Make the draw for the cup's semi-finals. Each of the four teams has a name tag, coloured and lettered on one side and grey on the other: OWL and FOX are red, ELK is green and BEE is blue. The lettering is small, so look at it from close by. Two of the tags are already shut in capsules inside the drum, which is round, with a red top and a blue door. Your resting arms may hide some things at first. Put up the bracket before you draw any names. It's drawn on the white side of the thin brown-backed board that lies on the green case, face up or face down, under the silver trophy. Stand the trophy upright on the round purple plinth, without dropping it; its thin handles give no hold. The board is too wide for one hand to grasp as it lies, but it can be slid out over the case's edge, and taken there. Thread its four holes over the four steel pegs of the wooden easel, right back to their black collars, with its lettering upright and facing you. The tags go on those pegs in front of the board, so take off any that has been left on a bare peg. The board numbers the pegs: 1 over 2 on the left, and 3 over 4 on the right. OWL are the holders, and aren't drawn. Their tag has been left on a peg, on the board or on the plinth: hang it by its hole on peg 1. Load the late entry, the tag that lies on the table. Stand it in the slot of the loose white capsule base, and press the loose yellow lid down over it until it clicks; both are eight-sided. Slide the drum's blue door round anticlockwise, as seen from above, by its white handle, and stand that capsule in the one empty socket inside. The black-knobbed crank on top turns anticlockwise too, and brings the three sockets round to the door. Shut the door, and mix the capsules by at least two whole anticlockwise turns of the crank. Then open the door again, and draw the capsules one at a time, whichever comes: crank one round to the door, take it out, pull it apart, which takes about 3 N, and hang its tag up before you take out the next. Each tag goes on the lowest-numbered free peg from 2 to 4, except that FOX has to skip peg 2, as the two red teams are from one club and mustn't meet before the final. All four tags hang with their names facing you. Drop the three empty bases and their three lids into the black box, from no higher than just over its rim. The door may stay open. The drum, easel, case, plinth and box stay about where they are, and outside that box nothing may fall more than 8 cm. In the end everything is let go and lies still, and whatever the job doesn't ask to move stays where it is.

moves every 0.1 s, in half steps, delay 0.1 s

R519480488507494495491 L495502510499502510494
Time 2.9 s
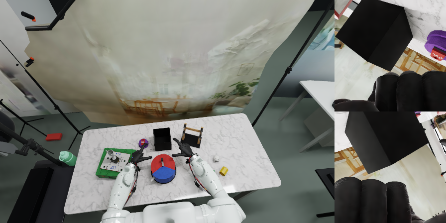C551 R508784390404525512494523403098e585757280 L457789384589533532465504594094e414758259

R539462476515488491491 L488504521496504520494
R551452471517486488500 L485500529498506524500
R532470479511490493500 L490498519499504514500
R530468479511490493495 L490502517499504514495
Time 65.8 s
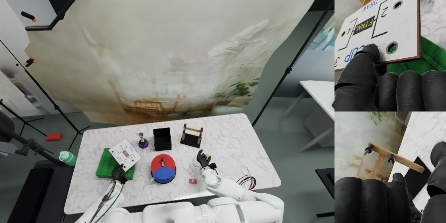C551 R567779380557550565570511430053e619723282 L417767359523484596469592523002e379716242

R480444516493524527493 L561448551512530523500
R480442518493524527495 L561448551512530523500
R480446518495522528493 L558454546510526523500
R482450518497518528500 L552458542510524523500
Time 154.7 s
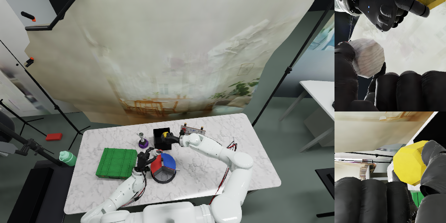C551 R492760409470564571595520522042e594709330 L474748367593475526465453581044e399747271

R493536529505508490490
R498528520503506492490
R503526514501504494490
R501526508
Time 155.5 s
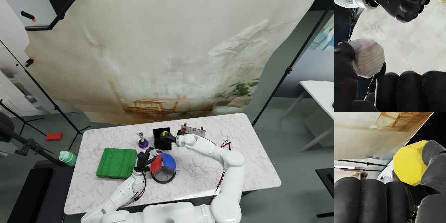C551 R490770415479563574598513516042e586713333 L474748367593475526465453581044e399747271

R504520504500502496490
R504516504
R502510502
R504508500
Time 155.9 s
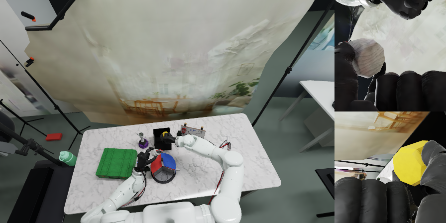C551 R490772416480563575598512516042e585714333 L474748367593475526465453581044e399747271

R504506500
R504504500
R502504500
R502504500
R502504500
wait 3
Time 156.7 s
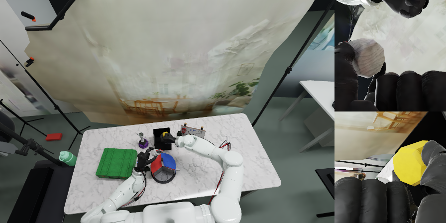C551 R490773416481564575598512515042e585714333 L474748367593475526465453581044e399747271

hold
R500500500500500500526
R500500500500500500526
R500500500500500500516
hold
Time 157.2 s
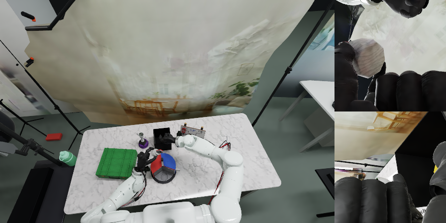C551 R490773416481564575598512515060e585714333 L474748367593475526465453581044e399747271

hold
hold
hold
hold
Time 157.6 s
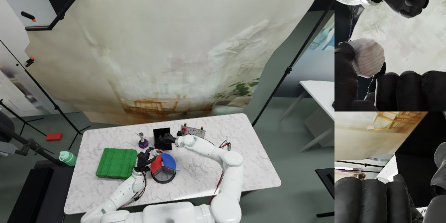C551 R490773416481564575598512515061e585714333 L474748367593475526465453581044e399747271

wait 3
R500488500 L514492501484506496490
R500478500 L526486503468510495490
R500466500 L535480496465514492490
R502464502 L535480496463514492490
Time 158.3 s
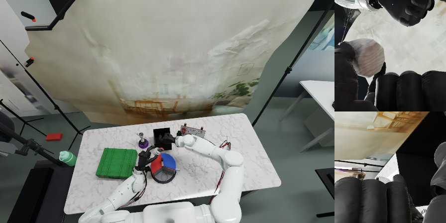C551 R490771416481564574598511515061e586713333 L477747368594476526467467588044e397745270

R500464502 L533480495465514492490
R500464502 L531478495467516491490
R509460495503496510500 L524482497467518489490
R517458490504492519500 L522480498471518489490
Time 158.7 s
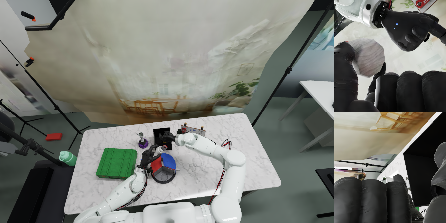C551 R490764415478563575598514517061e589710332 L483744368594476522477498597044e392741269

R526462485504490521496 L518482498471520487490
R524462480504490521500 L516482498473522485490
R524462482504490523500 L512484499475522485490
R524462482504488523500 L512486501473522485490
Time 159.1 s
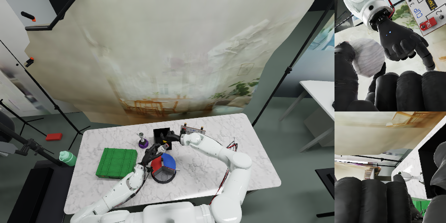C551 R494757412466557575594525524061e594710329 L486742368594471515490518598044e390738270

R526464483504488523495 L510486501476524483490
R528464485506490523495 L508486501478524484490
R528464483506492521500 L504490502476524483490
R528466481504490521500 L504492502476524483490e503502508
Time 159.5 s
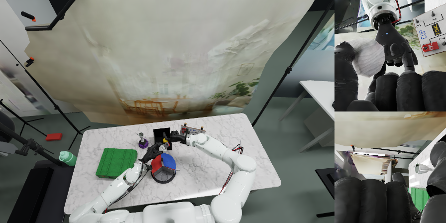C551 R499749408449547573585540534055e599711325 L488740368591459504513539591044e389736273

R527464477504490521495 L502492502478524484490e507506511
R527466477506490519495 L502492502478524482490
R527466473506490519500 L502492504478526482490
R525466468506488517500 L504490504478526482490
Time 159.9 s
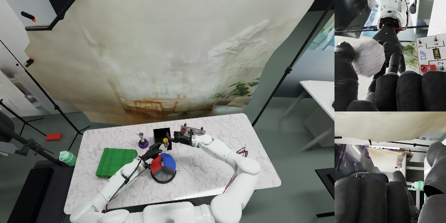C551 R503742403439537570577549541050e602712322 L489739368586450497532549581044e390737275

R526470464509488515500 L501490506478526484490
R526468460509490515500 L502492504478526484490
R525472452509490513500 L501490506480528484490
R526472446511488511500 L502492504480528484490
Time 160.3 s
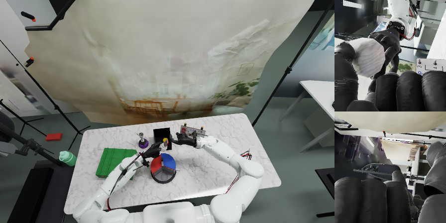C551 R509736394429525566567554551050e606712318 L489736368577437490555557561044e393737281

R520472444511488511500 L499492506480528484490
R518472444511488509500 L502492504480530484490
R510470441511488509500e521504470 L501492506480530482490
R508468443509490511500e519506470 L499492506480530482490
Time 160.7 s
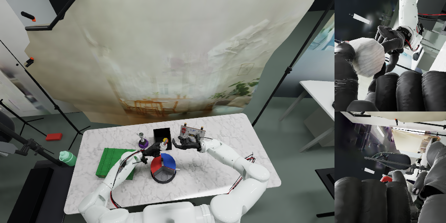C551 R512731384423517561559554560050e610711313 L489735369567427485571557542044e396739287

R493464449507492511500 L499494506482528484490
R484466458505492511500 L502492504483524486490
R481470468505494509500 L502494502487518491490
R482478478503496506500 L502496502489518491490
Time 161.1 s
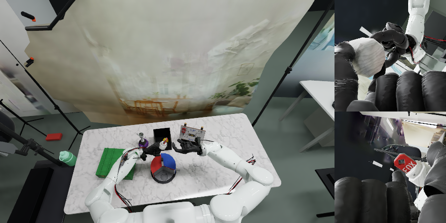C551 R509725374418508557551555566050e612712310 L488733369555418484583552519044e402739295

R484480484503496506500 L502496502489520491490
R483482486503496506500 L504496502489518491490
R485484488 L502496502491512493490
R487488493e496516496 L502500500496506498490
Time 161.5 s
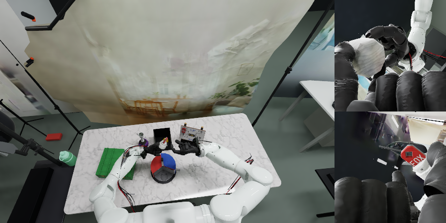C551 R507722372417505556548556567050e612712310 L488732370548414484587548506044e406739299

R486490497502498502500e494518497
R486490499
R486492499500498502500
R488492499
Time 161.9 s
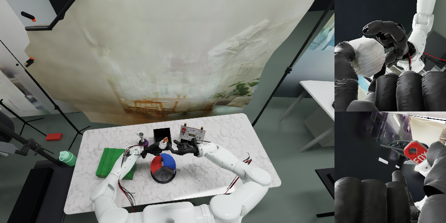C551 R504721371417504555547556568050e611715310 L488732370548414484588548504044e406739300

R492492499
R496492498
R498494498
R500494500
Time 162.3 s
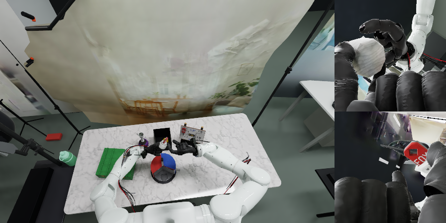C551 R503720371416504555547557568050e610715311 L488732370548414484588548504044e406739300

R500496500
R500496500
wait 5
R483500504502500502500
R471502507
R467502507502502502500
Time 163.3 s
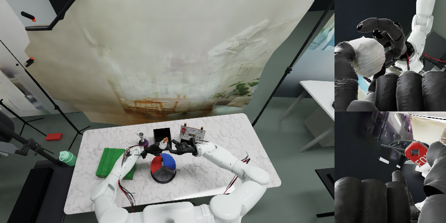C551 R500720372416502554546556569050e609716312 L488732370548414484588548504044e406739300

R477504508
R481504508
R485504510e485520505
R487504509e488520503
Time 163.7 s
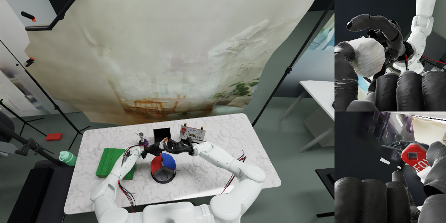C551 R496720373417501555546556569050e607718315 L488732370548414484588548504044e406739300

R489502509
R489504509
R489504511
R493502507500500500461
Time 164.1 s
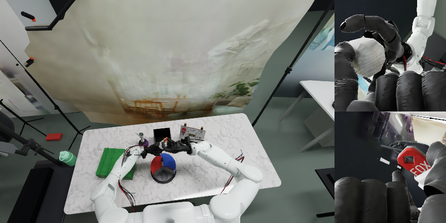C551 R494720375417501555546556569050e605720316 L488732370548414484588548504044e406739300

R498502504500500500461
R500502502500500500485
R500502502500502500487
R500500502500502500487
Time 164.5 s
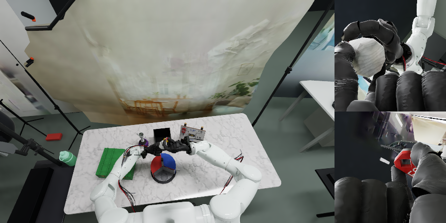C551 R493720375417501555546556569026e604720316 L488732370548414484588548504044e406739300

R500500502500500500487
hold
hold
hold
